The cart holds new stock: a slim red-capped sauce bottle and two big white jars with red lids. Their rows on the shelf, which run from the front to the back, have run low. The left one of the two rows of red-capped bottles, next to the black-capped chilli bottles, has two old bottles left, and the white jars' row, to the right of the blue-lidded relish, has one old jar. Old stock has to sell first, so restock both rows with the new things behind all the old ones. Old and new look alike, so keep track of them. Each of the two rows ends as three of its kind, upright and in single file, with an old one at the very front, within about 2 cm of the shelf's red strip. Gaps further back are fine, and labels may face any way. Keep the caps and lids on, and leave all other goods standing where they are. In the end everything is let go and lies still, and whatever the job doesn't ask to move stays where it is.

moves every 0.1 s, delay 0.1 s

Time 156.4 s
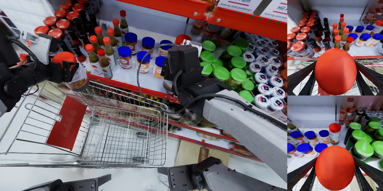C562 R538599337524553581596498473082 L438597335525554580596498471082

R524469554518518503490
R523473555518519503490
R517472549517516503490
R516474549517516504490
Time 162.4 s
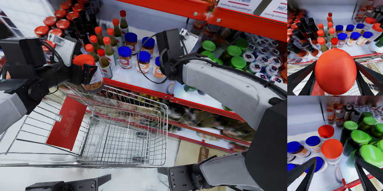C562 R542603350545556570585497448093 L456599334533555576592498462082

R506475449497502498500 L536499502502502501490
R510479449496502498500 L537501504501502500490
R513487456494499498500 L537501505501502500490
R515494463492496498500 L537501507501502500490
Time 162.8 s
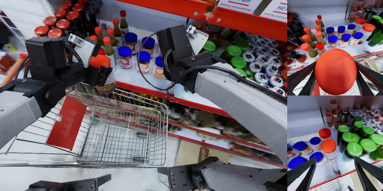C562 R542592339544555571585500447093 L470598333539554574589499454082

R515500468491493498500 L536499509502502500490
R513503472490490498500 L537495510503502500490
R512503473490489499500 L539490511504502500490
R510502474490488499500 L540486512505502499490
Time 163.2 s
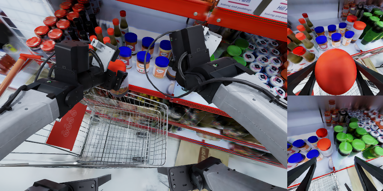C562 R547588332542557571587498451093 L484601331545556569585498447082

R515500472490486500500 L540485513505502499490
R521498469489484501500 L540487512505502499490
R525497467489482501500 L539490512504502499490
R523495468489480501500 L540491511504502499490
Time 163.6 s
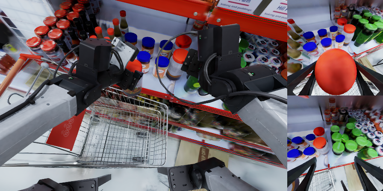C562 R556584325536560571590497457093 L499599331551555566579499439082

R519495469489477502500 L541492511504502499490
R515494471490476502500 L542491511504502499490
R511491474491476503500 L542491512504502500490
R506489476493475503500 L542492513503502500490
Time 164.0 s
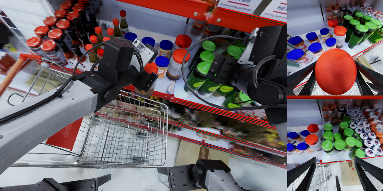C562 R570580317528566569594496466093 L513600330557555561574499433082

R503492478493476504500 L539494514502501500490
R499495481494478504500 L538497516
R494497484495479504500 L537501517500496502490
R490499488496481504500 L529503516499495503490
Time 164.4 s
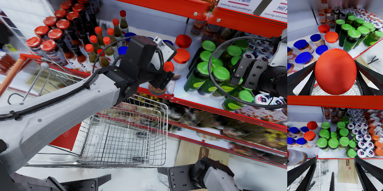C562 R579576311519570569597496477093 L528599332561554558569499428082

R485500491497485504500 L528503518499494503490
R482501495499488503500 L528502520499494502490
R482501496499491503500 L526502521500493502490
R485501497500493503500 L524506522503493500490
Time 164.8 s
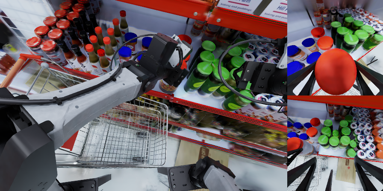C562 R579575309512572568599496486093 L540600336562554557569499427082

R486500496500494503500 L521510521505493498490
R487500497500495503500 L512523516503494499490
R487500497500496503500 L505531513503494499490
R488500497500496503500 L499523511503494499490
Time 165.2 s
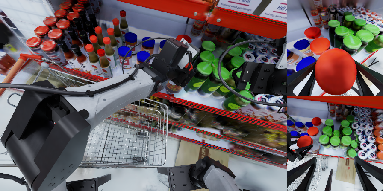C562 R579576309511572568599496488093 L547607339561554557569499427082

R488500497500496503500 L496521509504494499490
R489500496500496503500 L496522509504494499490
R488500497500496503500 L496521509504494499490
R488500497500496503500 L496521509503495500490
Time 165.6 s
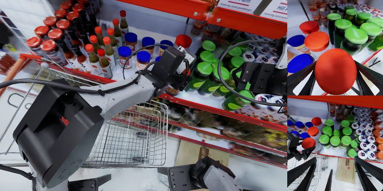C562 R579576309511572568599496488093 L548614339561554558569499428082

R488500497500496503500 L494524505500496502490
R488500497500496503500 L492525502497497504490
R488500497500496503500 L490531498495498506490
R490499497500497502500 L490531498495498507490
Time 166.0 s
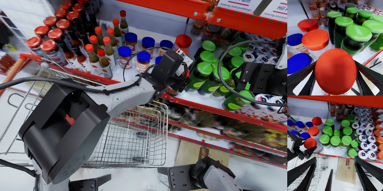C562 R578576309510573568599497489093 L548616339561553559569499428082

R493498497 L490535495493499508490
R495498498 L490539493492499508490
R496498499 L489541492491500509490
R496498499 L488544491490500509490
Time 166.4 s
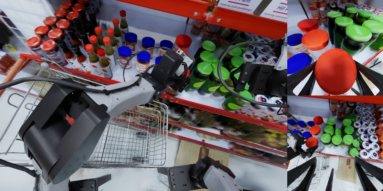C562 R577576308508573568599499490093 L548616339562553559569499428082

R496497499 L488547490490500510490
R496498499 L486550489489500511490
R497498500 L486552488488500512490
R497498500 L485552488488500511490
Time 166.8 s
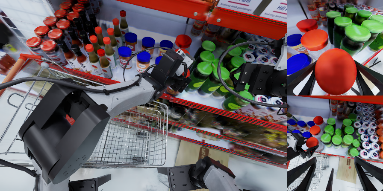C562 R577576308508573568599499490093 L548616339562553558568499427082

R497498500 L485552488488499511490
R497498500 L485552489488499511490
R497498500 L485553489488499512490
R497498500 L485552489488499512490
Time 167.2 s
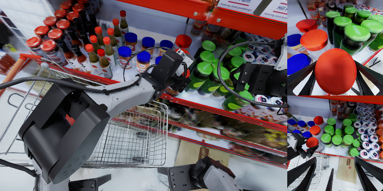C562 R577576308508573568600499490093 L548616339563553557568499427082

R498498500 L485552489488499512490
L485552489488499511490
L485552489488499511490
L485552489488499512490
L485552489488499512490
L485552489488499512490
L485552489488499512490
L485552489488499511490
L485552489488499511490
L485551489488499511490
L485551489488499511490
L485551489488499511490
L485551489488499512490
L485551489488499512490
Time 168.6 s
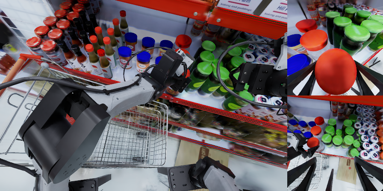C562 R576575308507573568600498491093 L548616339563552557568499426082

L485551489488499512490
L485551489488499512490
L485551488488499512490
L485550488488499512490
L485549488488498512490
L484550488488498512490
L484550488488498512517
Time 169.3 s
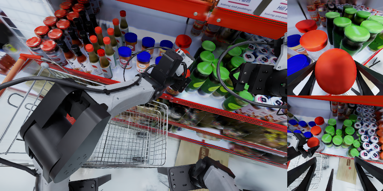C562 R576575308507573568600498491093 L549616339563552557568499426082

L484550488488498512517
L484549488488498512515
L484540488489498511500
L486525490492498509500
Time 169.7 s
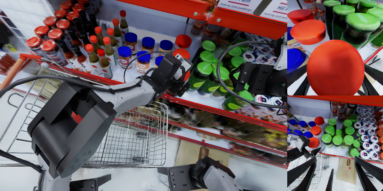C562 R576575308507573568600498491093 L548624338561557555568498426097

L488515493494498507500
L487495493497498504500
L485475493500498501500
L483456493504498498500
L483434495507498494500
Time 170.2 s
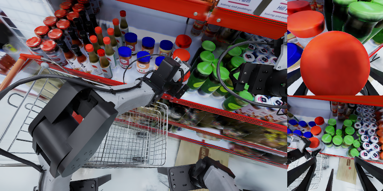C562 R576575308507573568600498491093 L546625337561558554568498426097

L480431491506499496500
L476441484503499499500
L476455482
L477466482496499504500
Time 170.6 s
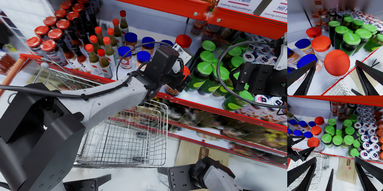C562 R576575308507573568600498491093 L544605336565548559568499427097

L479469486495499505500
L480466487496499505500
L468467488496496505500
L456469486495493505500
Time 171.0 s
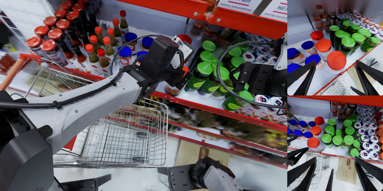C562 R576575308507573568600498491093 L540597333564549559568499427097

L446476486494490506500
L453489486493491507500
L452501484491491508500
L450507482490491508500
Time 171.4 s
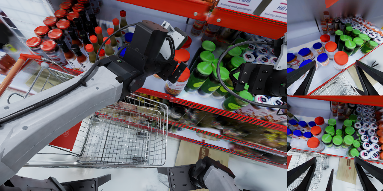C562 R576575308507573568600498491093 L530586333562548562572499430097

L442506480490490508500
L453501483493492506500
L455496482494493505500
L454498480493494505500
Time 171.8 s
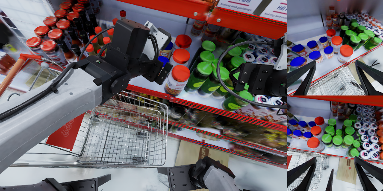C562 R576575308507573568600498491093 L518586331556552564576498435097

L448501478492493506500
L445500476492493506500
L447499474492494506500
L449501473491495507500
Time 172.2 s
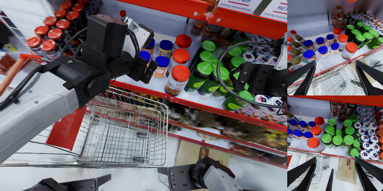C562 R576575308507573568600498491093 L505583329550554567581498441097

L448503475491495507500
L447505475490494507500
L450508475490494506500
L451507474490494506500
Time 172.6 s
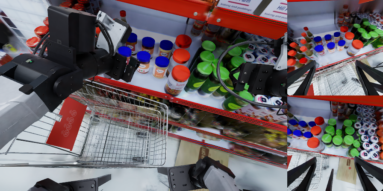C562 R576575308507573568600498491093 L490580327544556570585499447097

L452506474490494505500
L453505475490494505500
L458505475490494504500
L466505476491496504500
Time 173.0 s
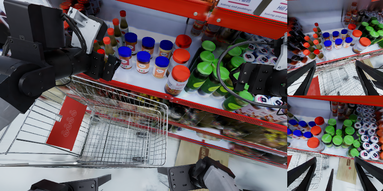C562 R576575308507573568600498491093 L475579326537559572589499455097

L473503477492497503500
L478501478493498503500
L481499479494498503500
L487498480495499502500
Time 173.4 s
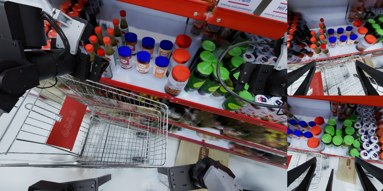C562 R576575308507573568600498491093 L467580325533562571591499459097

L489497481495499502500
L490496482495499502500
L488496482495499502500
L487496483495498502500
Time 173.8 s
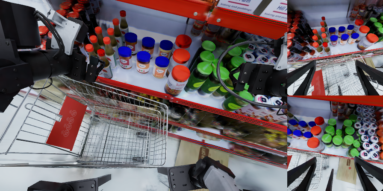C562 R576575308507573568600498491093 L464580324532563571591499460097

L487498483495498502500
L490498483495499501500
L493498482496499501500
L496498483496500501500
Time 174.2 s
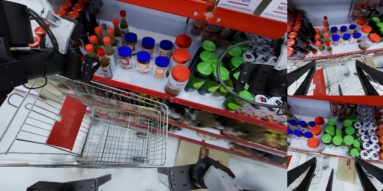C562 R576575308507573568600498491093 L461580324530564571592499461097

L497498483496500501500
L497498483496500501500
L497498483496499501500
L497498483496499501500
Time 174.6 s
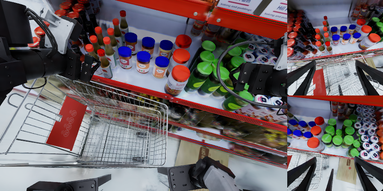C562 R576575308507573568600498491093 L461580324531564571592499461097

L497498483496499501500
L496498483496499501500
L496498483496499501500
L497498483496499501500
L497498483496499501500
L497498483496499501500
L497498483496499501500
L497498483496499501500
L497499484496499501500
L497501488496499501500
L497504493496499501500
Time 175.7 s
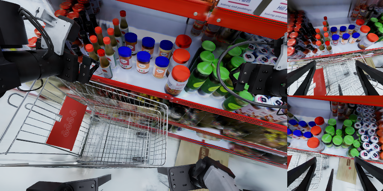C562 R576575308507573568600498491093 L461578321531564571592499461097

L497507495495499501500
L497506496496499501500
L498506496496499501500
L497506497496499501500
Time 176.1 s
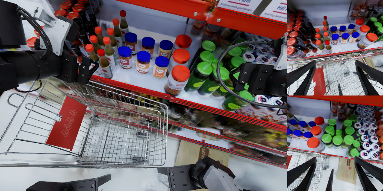C562 R576575308507573568600498491093 L461578320531564570592499461097

L498506497497499501500
L498506497497499501500
L497506497497499501500
L497506497497499501500
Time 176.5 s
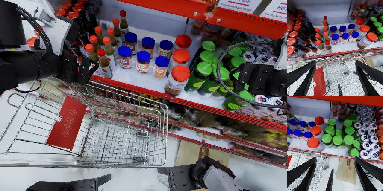C562 R576575308507573568600498491093 L461577320531564570592499461097

L498506497497499501500
L498506497497499501500
L498506497497499501500
L497506497497499501500
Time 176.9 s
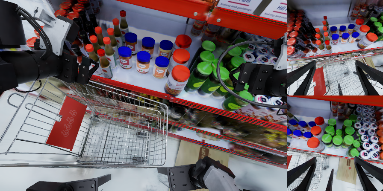C562 R576575308507573568600498491093 L461577320531564570592499461097

L497506497497499501500
L498506497497499501500
L498506498497499501500
L498505498497499501500
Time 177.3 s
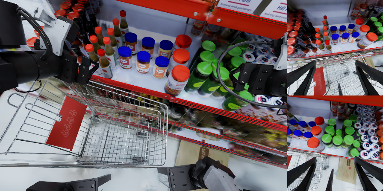C562 R576575308507573568600498491093 L461578320530565570592499461097

L498505498497499501500
L498505498497499501500
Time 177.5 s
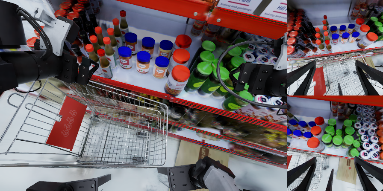C562 R576575308507573568600498491093 L461578320530565570592499461097

done
